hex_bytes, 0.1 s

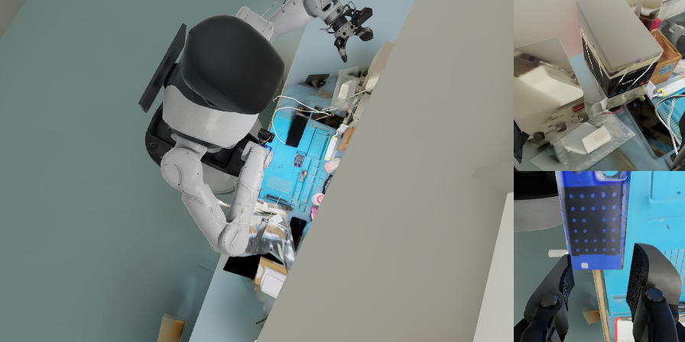R 16 1275 225, 5 99 12, 90 0 -43, 43. L 390 1016 596, 65 26 -72, -74 -1 -67, 121. Camera 1350, 0 99 13, 100 0 0

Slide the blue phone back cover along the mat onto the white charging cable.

8227F180B800800800A4C800800800800800800000
